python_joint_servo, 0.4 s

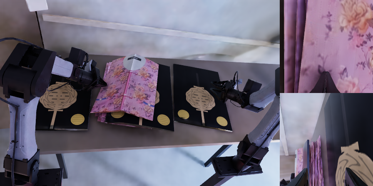R joints -24 108 34 43 -56 55, 398 -424 75, 78 57 -28, -13 -29 -95, 43. L joints -19 115 68 -4 42 -38, 407 145 68, 23 -78 -58, -4 -60 80, 0. Camera -256 190 755, 65 -22 -73, -14 -97 17
right.servo_j([-0.423, 1.883, 0.600, 0.759, -0.985, 0.963])
right.gripper.move(0.043)
left.servo_j([-0.325, 2.015, 1.184, -0.066, 0.729, -0.668])
left.gripper.move(0.000)

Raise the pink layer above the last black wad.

right.servo_j([-0.240, 1.839, 0.520, 0.946, -0.787, 1.081])
right.gripper.move(0.044)
left.servo_j([-0.353, 1.972, 1.229, -0.114, 0.727, -0.691])
